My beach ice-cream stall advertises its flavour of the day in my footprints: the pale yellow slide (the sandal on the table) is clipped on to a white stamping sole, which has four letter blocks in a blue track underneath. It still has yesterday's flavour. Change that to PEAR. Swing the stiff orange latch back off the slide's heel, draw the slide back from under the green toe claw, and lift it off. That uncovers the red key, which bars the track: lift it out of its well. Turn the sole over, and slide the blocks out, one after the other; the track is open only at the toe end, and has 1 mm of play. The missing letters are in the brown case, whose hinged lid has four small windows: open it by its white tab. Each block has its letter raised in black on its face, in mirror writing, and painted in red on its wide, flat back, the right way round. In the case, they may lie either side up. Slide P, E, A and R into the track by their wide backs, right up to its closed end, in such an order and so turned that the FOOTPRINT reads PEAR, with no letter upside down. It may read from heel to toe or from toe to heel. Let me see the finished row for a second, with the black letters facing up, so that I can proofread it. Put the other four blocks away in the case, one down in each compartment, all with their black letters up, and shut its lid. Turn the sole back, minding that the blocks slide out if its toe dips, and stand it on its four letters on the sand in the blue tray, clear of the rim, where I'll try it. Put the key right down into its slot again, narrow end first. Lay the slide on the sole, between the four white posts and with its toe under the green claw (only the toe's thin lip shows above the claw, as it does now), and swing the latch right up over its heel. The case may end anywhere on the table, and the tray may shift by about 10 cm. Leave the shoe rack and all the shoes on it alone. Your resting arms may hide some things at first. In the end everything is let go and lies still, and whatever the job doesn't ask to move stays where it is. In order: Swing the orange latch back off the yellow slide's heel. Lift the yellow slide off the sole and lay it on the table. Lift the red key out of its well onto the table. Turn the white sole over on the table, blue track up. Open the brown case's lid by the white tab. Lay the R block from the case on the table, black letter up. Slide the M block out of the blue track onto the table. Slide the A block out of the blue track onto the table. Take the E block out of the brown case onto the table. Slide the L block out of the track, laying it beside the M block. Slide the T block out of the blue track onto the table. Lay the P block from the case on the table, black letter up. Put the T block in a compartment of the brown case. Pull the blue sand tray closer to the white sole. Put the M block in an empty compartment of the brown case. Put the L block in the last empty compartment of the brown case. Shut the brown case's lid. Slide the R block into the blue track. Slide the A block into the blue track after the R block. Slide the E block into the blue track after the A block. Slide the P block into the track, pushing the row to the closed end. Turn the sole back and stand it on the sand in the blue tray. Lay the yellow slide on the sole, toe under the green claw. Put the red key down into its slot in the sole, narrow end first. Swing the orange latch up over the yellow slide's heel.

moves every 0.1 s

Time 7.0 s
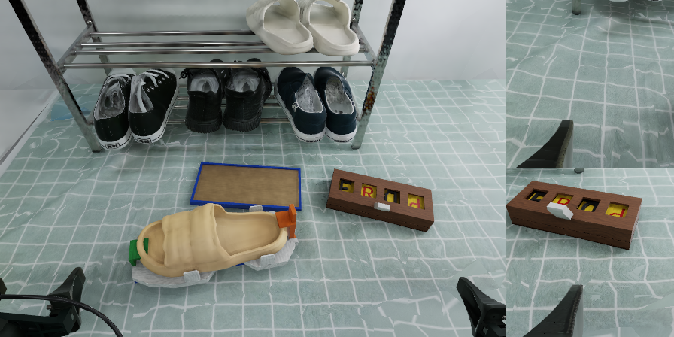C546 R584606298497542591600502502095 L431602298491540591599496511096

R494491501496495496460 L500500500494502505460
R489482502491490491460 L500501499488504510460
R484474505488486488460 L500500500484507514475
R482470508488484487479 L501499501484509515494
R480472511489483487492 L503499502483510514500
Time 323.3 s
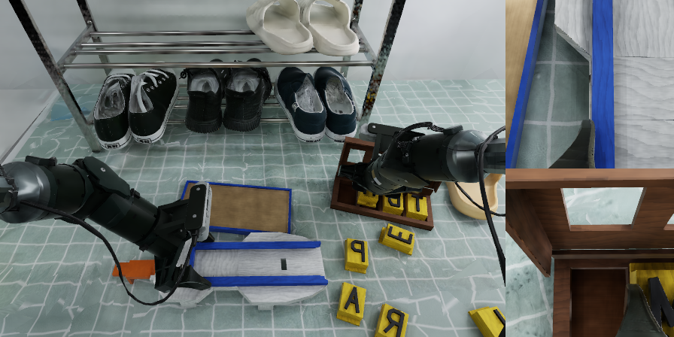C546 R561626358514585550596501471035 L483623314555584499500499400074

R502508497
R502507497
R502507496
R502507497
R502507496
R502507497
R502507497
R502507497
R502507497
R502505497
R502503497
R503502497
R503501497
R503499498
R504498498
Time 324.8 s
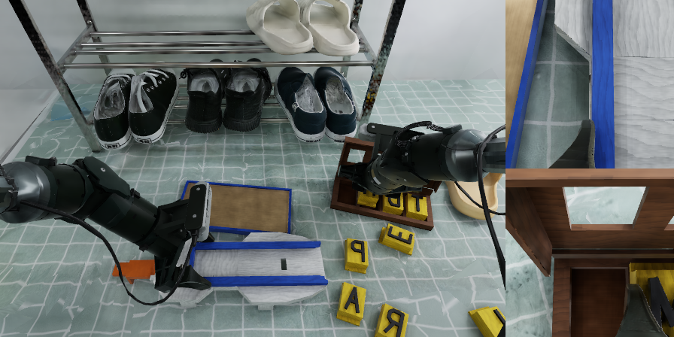C546 R561626358514586550596500472035 L483623314555584499500499400074

R504498498
R504498497
R504498497
R504499497
R504499497
R504498497
R504498498
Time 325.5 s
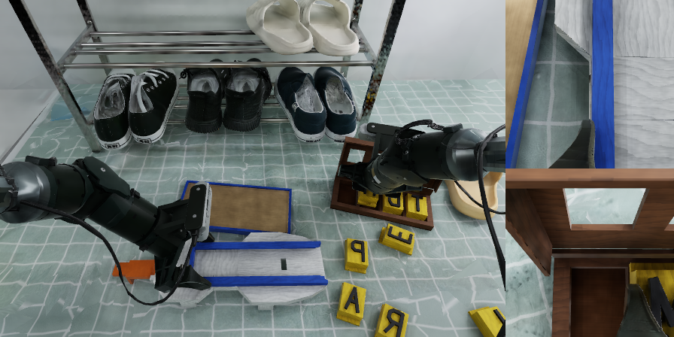C546 R561626358514586549596500472035 L483623314555584499500499400074

R503499498
R503499498
R503499499
R502499499
hold
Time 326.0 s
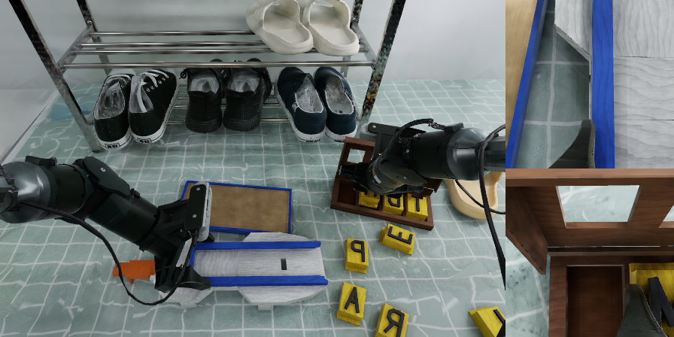C546 R561625357515586548596500471035 L483623314555584499500499400074

hold
hold
hold
R501500499501500501490
R502501498
R502501498502500501490
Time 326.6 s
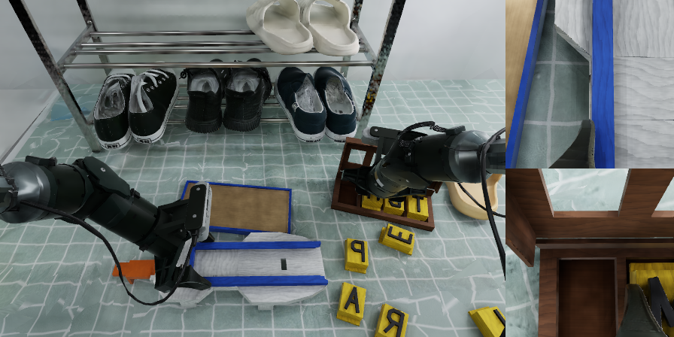C546 R563627355516587547596498471035 L483623314555584499500499400074

R500498501504499501490
R499496503504499501490
R498495504503499502490
R496495505503499502490
R496494505503499502490
R496494505503499502490
R496494505503499502490
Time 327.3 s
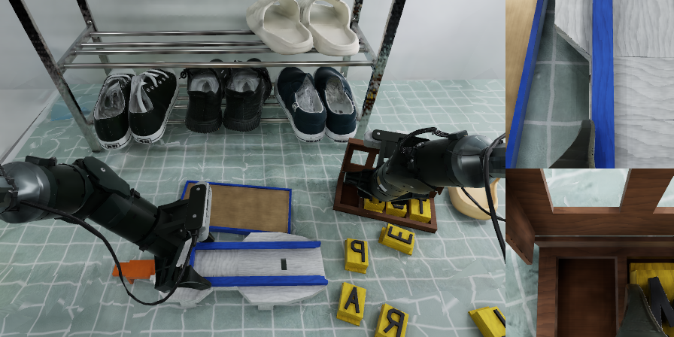C546 R564627355516586548596498470035 L483623314555584499500499400074

R496495505
R497495504
R497496504
R497497503
R497498502
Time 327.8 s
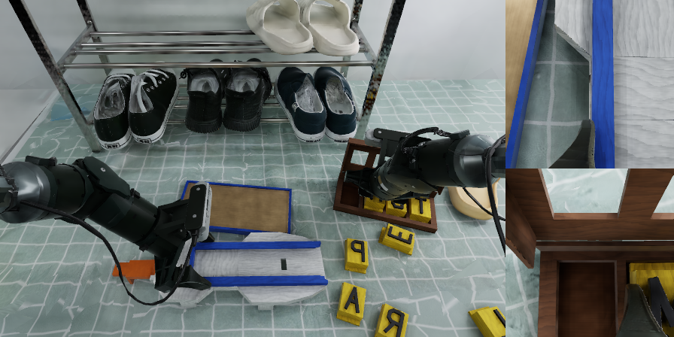C546 R564627355516586549596499470035 L483623314555584499500499400074

R497498502
R498499502
R498499501
R498499501
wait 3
R499501501
R499502500
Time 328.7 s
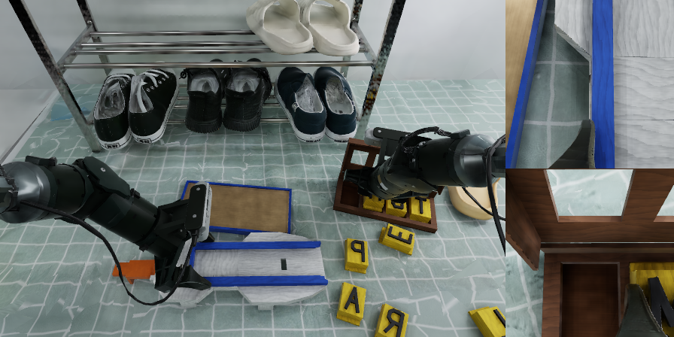C546 R563626356515586549596500471035 L483623314555584499500499400074

R499503500
R500504499
R500505499
R500506499
R499506499
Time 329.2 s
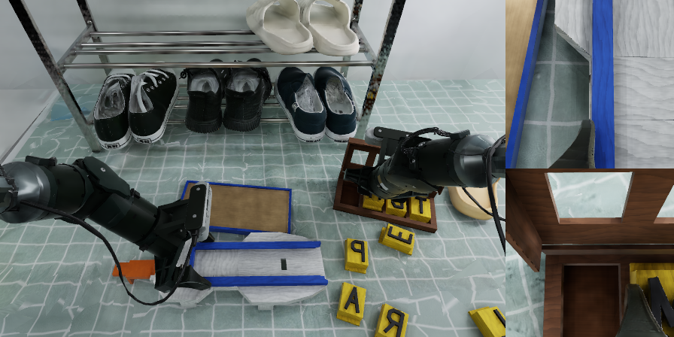C546 R563626356515585550595501470035 L483623314555584499500499400074

R499506499
R500506498
R499506498
R499506498
R500506498
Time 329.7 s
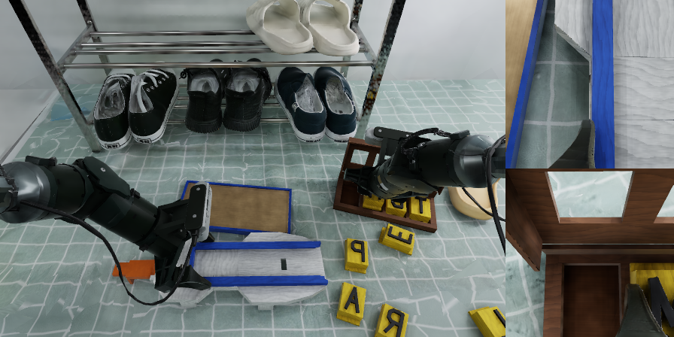C546 R563626356515585550595501470035 L483623314555584499500499400074

R500505498
R499504498
R500503498
R500502499
hold
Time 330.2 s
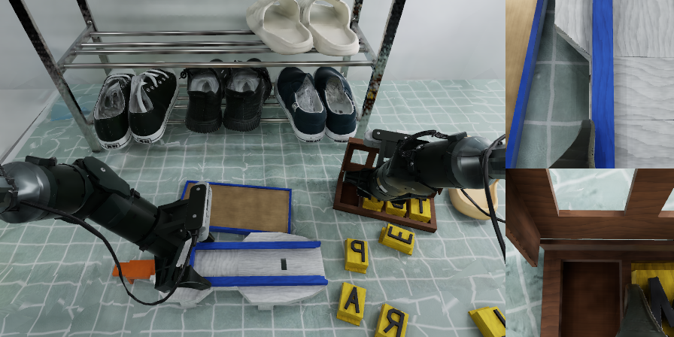C546 R563627356515585550596500471035 L483623314555584499500499400074

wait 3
R500501499
R500503500
R500503500
hold
hold
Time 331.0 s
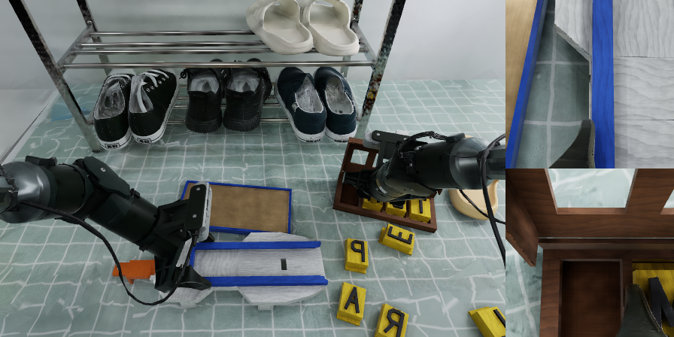C546 R563628356515586549596500470035 L483623314555584499500499400074

hold
hold
R500500499499500499514
hold
hold
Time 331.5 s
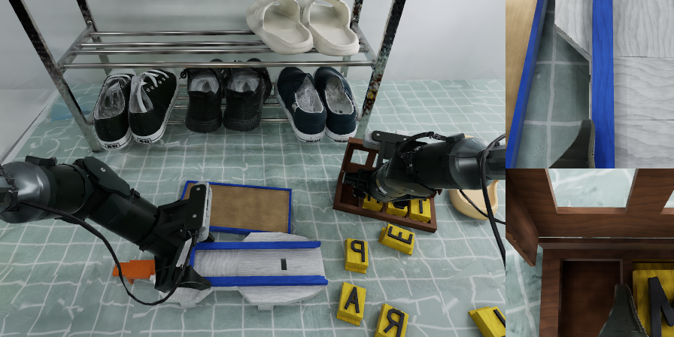C546 R563628356515586549596500471047 L483623314555584499500499400074

R501499500500500500492
R500499501500500500491
R500499500500500500495
hold
hold
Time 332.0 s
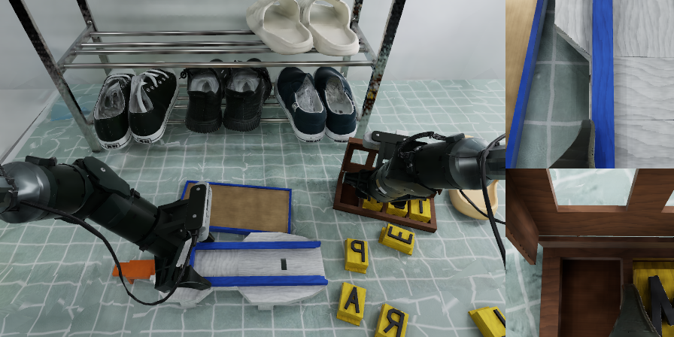C546 R563628356515586549596500471040 L483623314555584499500499400074

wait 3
R500489500
R499478500
R500473497
R501472493
R514479488498500498500
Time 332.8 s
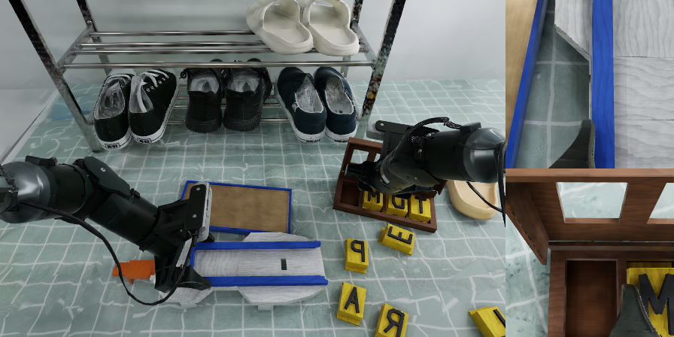C546 R563621355515586549596500471040 L483623314555584499500499400074

R527486483495500497500
R536493478492500496500
R543499475491500495500
R543500473491499495500
R530500481494499497500
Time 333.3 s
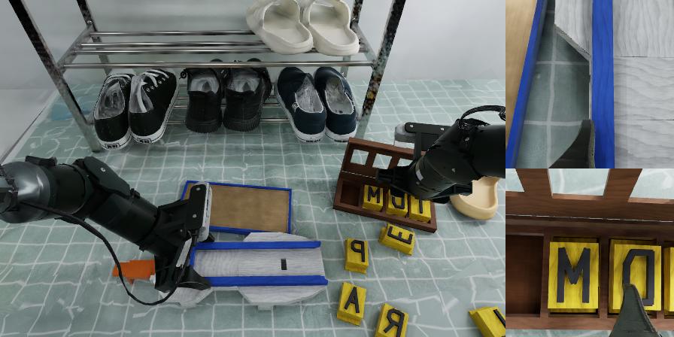C546 R576619346519590540596492473040 L483623314555584499500499400074

R528500479494499498500
R530500475493499499500
R535501469491498499500
R527501476493499499500
R524501474493498500500
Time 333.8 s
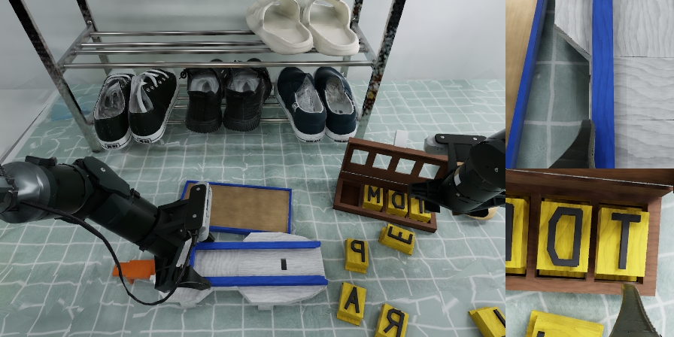C546 R587619337519593532597489477040 L483623314555584499500499400074

R524501470493497501500
R528501464492496501500
R520502472494498501500
R517502470495497502500
R516502466495496503500
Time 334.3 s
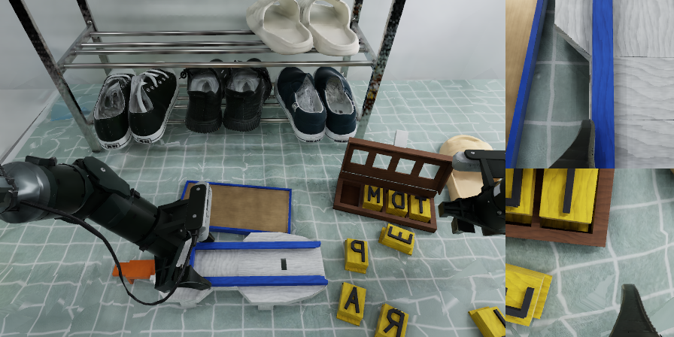C546 R595619326515596525598489482040 L483623314555584499500499400074

R519502459494494504500
R513502469495496503500
R508503467496495504500
R506503463498493506500
R506504455498491508500
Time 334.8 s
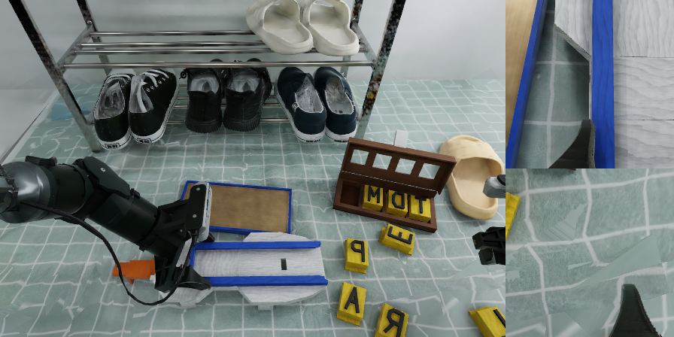C546 R600619312507598521599495491040 L483623314555584499500499400074

R502503467499494506500
R497503471502493506500
R494502473505492506500
R493503472506491506500
R492503476505492505500
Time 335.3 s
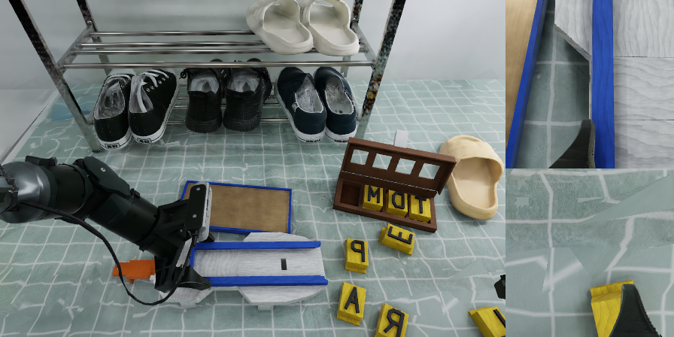C546 R599620300496597526600504502040 L483623314555584499500499400074

R494502485503495503500
R493502488506495502500
R493501489508495502500
R492502489508495502500
R492501491508495502500
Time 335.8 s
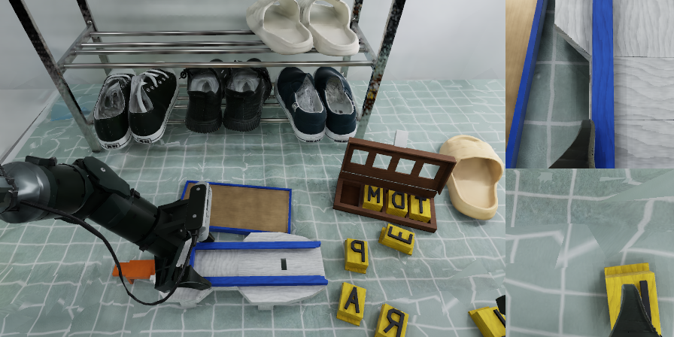C546 R596620296491594534599506510040 L483623314555584499500499400074

R492502492506496502500
R491501494510495500500
R490501496513494498500
R491501497512495498500
R493501498508497499500
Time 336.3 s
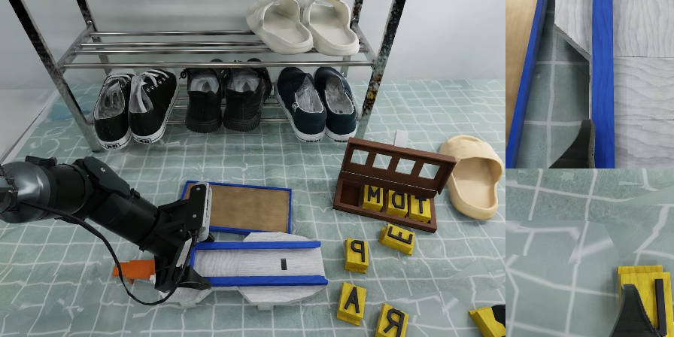C546 R594620294490588546598502518040 L483623314555584499500499400074

R496500499504499500500
R497501499
R498501499
R498501498
R498501498
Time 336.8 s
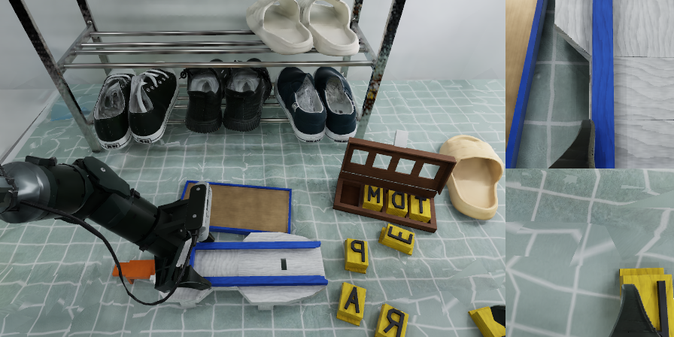C546 R593620294490587549598501519040 L483623314555584499500499400074

R498501499
hold
hold
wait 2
R500507500500499500509
R500513500499499500509
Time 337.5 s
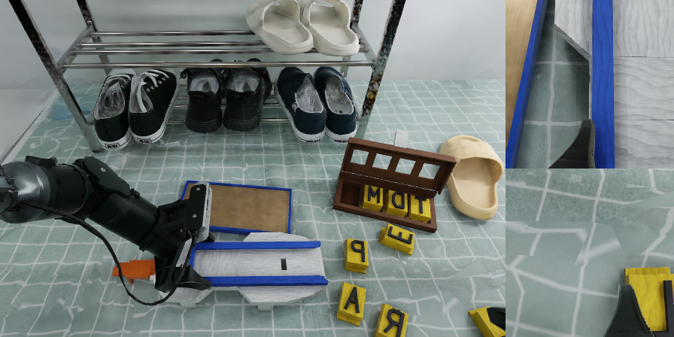C546 R592621294489586549598501520045 L483623314555584499500499400074

R501516500500499499505
R503514500
R503512500
R503511500
R502510500
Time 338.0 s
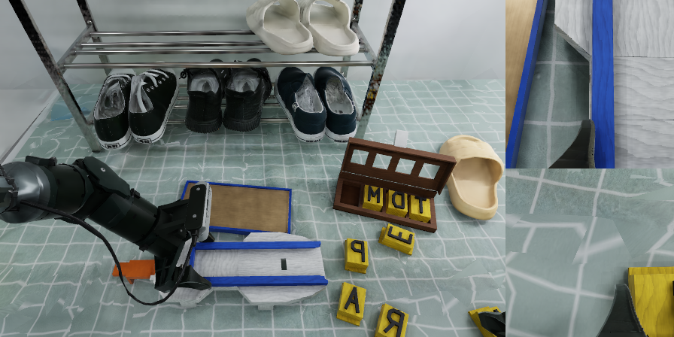C546 R592625294490586550598500520048 L483623314555584499500499400074

R502510500
R502510500
R502510499
R502507499
R501505499
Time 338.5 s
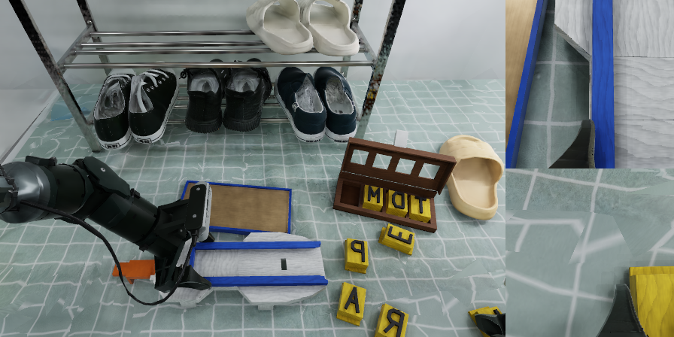C546 R592628294490586550598500519048 L483623314555584499500499400074

R501504499
R501503499
R501503499
R501503498
R501502499
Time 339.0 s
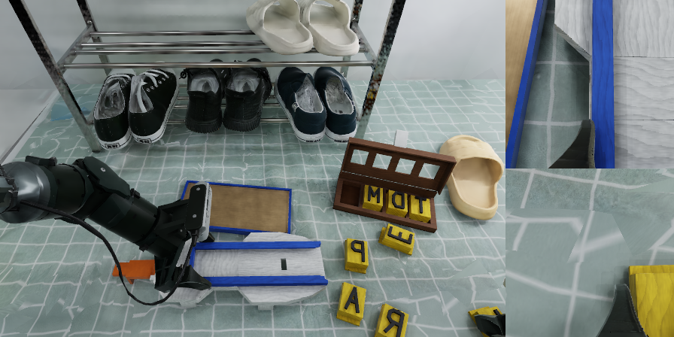C546 R593629294490586550598500519048 L483623314555584499500499400074

hold
hold
hold
hold
R500500500500499500460
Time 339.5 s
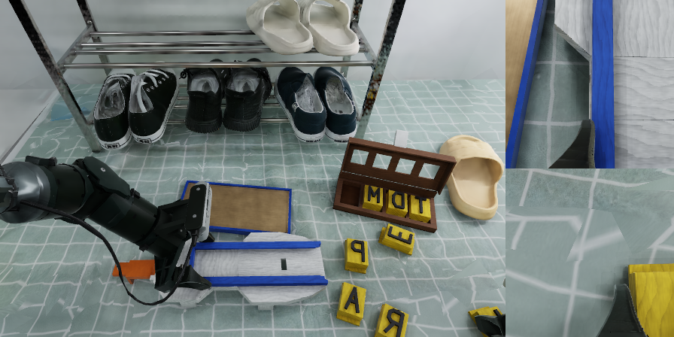C546 R593629294490586549598500519042 L483623314555584499500499400074

R500500500500499500460
R500500500500499500465
R500500500500499500465
R500500500500499500465
hold
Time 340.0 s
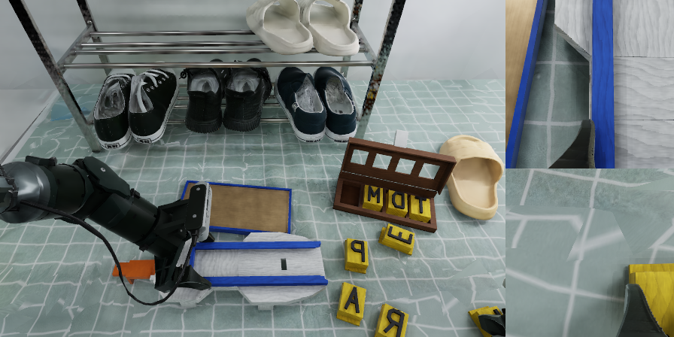C546 R593629294490587549598500520035 L483623314555584499500499400074

hold
hold
hold
R500478501498501501490
R501457502496501502490
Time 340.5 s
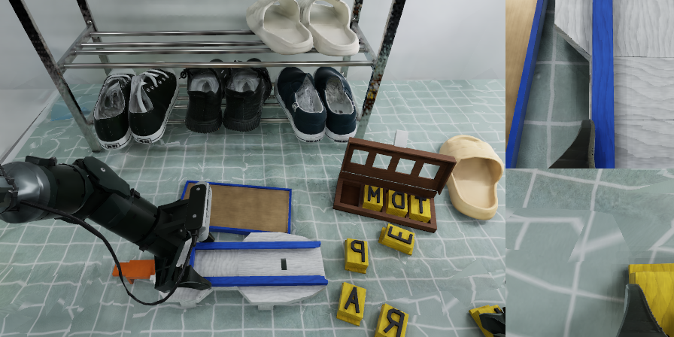C546 R593628294489587549598501520035 L483623314555584499500499400074

R504459508488505505490
R505472512482506506490
R507483524480510503490
R508488533479513500490
R506492525486511499490
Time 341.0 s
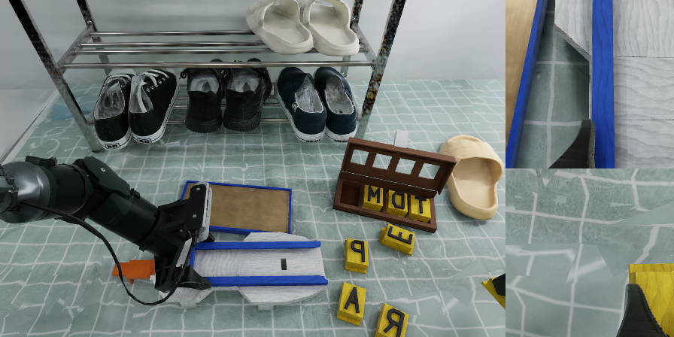C546 R595616303487595527599510512035 L483623314555584499500499400074

R502494528491511497490
R498495533493509495490
R496494542493510493490
R498494532495509494490
R494495532498509494490
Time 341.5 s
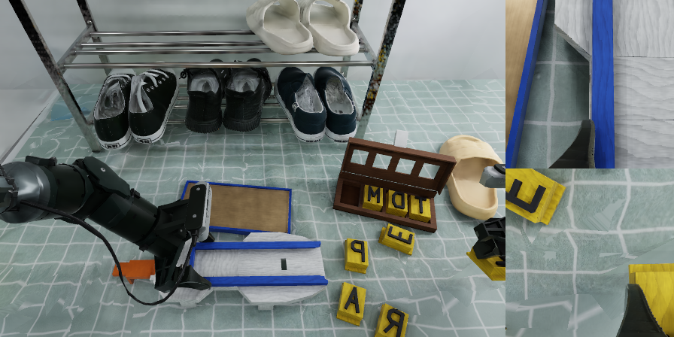C546 R595616315495599515600505500035 L483623314555584499500499400074

R489496534500508493490
R485495540501509492490
R489495531502507494490
R486495531503507495490
R481496533504507495490
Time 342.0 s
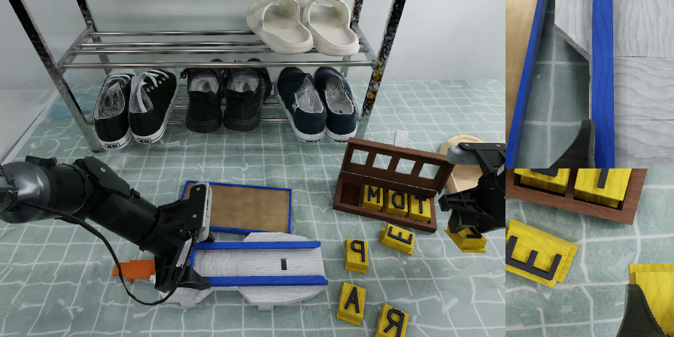C546 R589616328505599513600496492035 L483623314555584499500499400074

R476495538506508494490
R483495527505507496490
R481495526506506496490
R476495528507506496490
R470495533509507496490
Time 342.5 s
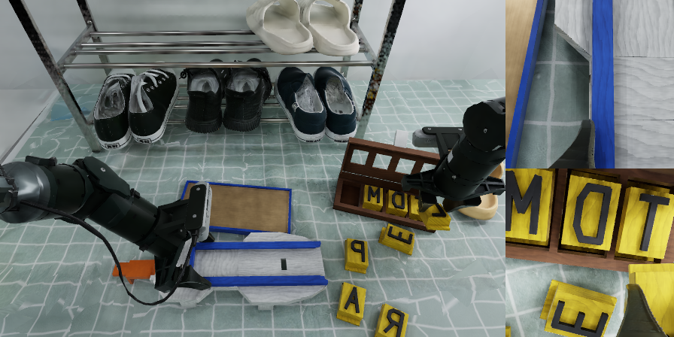C546 R581617339513598516598490484035 L483623314555584499500499400074

R477494526508505497490
R475495524508505498490
R471495525509505499490
R465495528511506499490
R472494522509505500490
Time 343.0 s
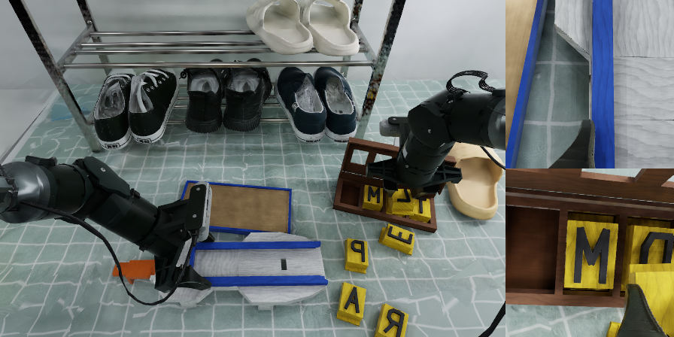C546 R570619348518596523597487477035 L483623314555584499500499400074

R470494521510504500490
R468493521510504501490
R467493521510504501490
R470493518510503502490
R475495515508503501490
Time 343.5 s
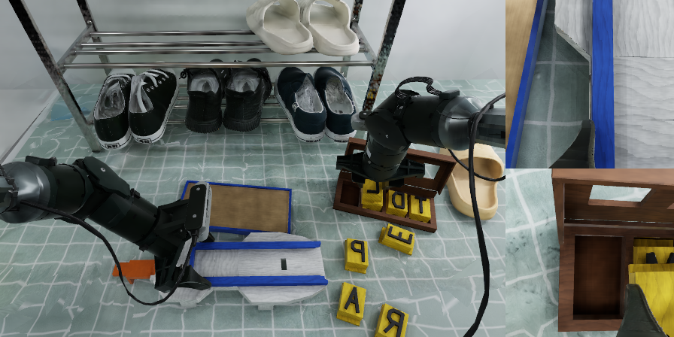C546 R559620354521593530595488473035 L483623314555584499500499400074

R479496513507503501490
R481496512506502501490
R484495510505502501490
R489494507504501501490
R493495506503501501490
